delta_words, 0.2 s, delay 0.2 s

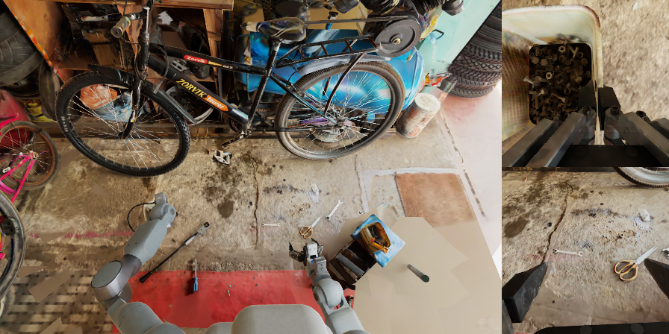R 249 1294 351, -16 59 79, 98 2 19, 101. L -392 1412 524, -20 91 37, 94 8 32, 3. Camera 1521, 2 87 49, 100 -2 0

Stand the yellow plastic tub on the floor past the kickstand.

L left 15 down 19 away 1 ccw 1 tipleft 1 close 3
